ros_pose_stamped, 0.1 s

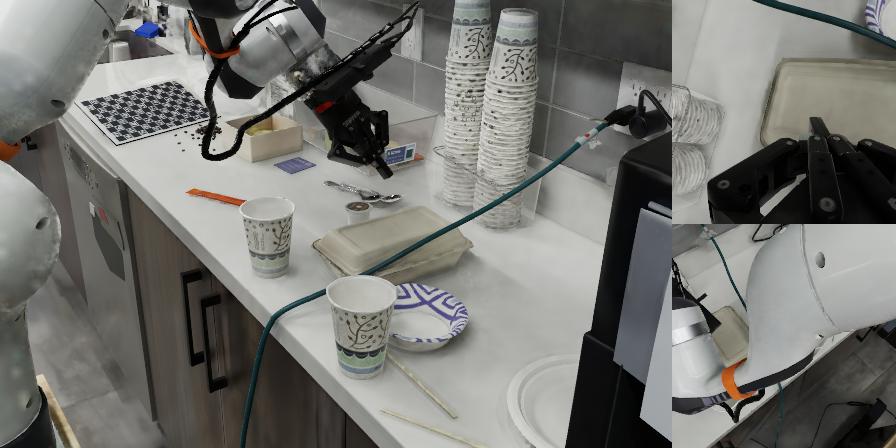R 667 317 158, 41 -47 -78, -91 -16 -37, 0. Camera -17 -593 620, 49 75 -44, 84 -54 0
pose: {position: {x: 0.6667, y: 0.3166, z: 0.1581}, orientation: {x: 0.689, y: -0.646, z: 0.327, w: 0.035}}
gripper: {position: 0.0001}

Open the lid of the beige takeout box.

pose: {position: {x: 0.6543, y: 0.3117, z: 0.1620}, orientation: {x: 0.694, y: -0.641, z: 0.326, w: 0.038}}
gripper: {position: 0.0000}
